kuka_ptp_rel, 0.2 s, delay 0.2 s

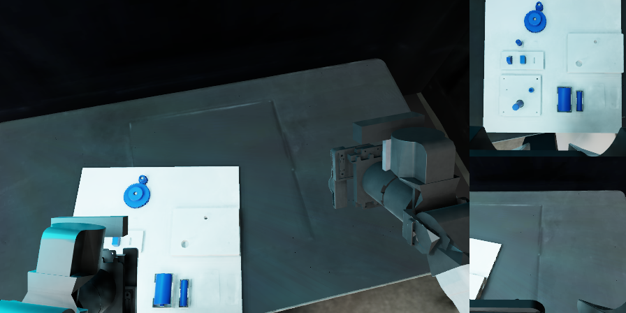R joints -1 73 70 -41 -1 0, 335 -253 218, 72 0 -69, -1 -100 -1, 73. L joints -19 75 77 -71 -3 -7, 228 176 197, 36 -7 -93, -20 -98 0, 47. Camera 145 9 794, 44 -11 -89, -22 -98 1

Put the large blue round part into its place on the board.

END
